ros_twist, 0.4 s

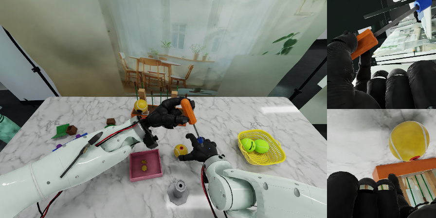R 433 -116 56, 24 67 -71, -94 34 0, 84, tips -33 -90 203, -22 -197 195, -10 -130 105, 7 -131 92, 23 -123 99. L 411 -82 328, -52 -71 48, 79 -62 -6, 18, tips -17 128 205, -27 162 189, -21 130 100, -12 126 85, 11 123 92. Camera 170 -11 611, 68 0 -74, 0 -100 0

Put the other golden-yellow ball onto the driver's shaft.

right_twist: {linear: {x: 0.009, y: 0.024, z: -0.055}, angular: {x: 0.00, y: 0.01, z: 0.01}}
right_gripper: {position: 0.086}
right_thumb: {thumb_x: 0.000, thumb_y: 0.000, thumb_z: 0.000}
right_index: {index_x: 0.000, index_y: 0.000, index_z: 0.000}
right_middle: {middle_x: 0.000, middle_y: 0.000, middle_z: 0.000}
right_ring: {ring_x: 0.000, ring_y: 0.000, ring_z: 0.000}
right_little: {little_x: 0.000, little_y: 0.000, little_z: 0.000}
left_twist: {linear: {x: 0.000, y: 0.000, z: 0.000}, angular: {x: 0.00, y: 0.00, z: 0.00}}
left_gripper: {position: 0.000}
left_thumb: {thumb_x: 0.000, thumb_y: 0.000, thumb_z: 0.000}
left_index: {index_x: 0.000, index_y: 0.000, index_z: 0.000}
left_middle: {middle_x: 0.000, middle_y: 0.000, middle_z: 0.000}
left_ring: {ring_x: 0.000, ring_y: 0.000, ring_z: 0.000}
left_little: {little_x: 0.000, little_y: 0.000, little_z: 0.000}
